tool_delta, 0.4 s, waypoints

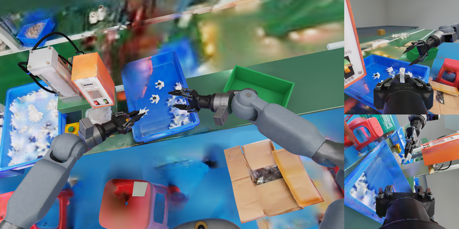R -103 809 454, -90 31 31, -19 -91 36, 66. L -222 796 396, 72 39 57, 62 2 -79, 13. Camera 972, -12 90 43, 99 13 0

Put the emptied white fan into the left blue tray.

R493482549501475567501 L457459409525492488487
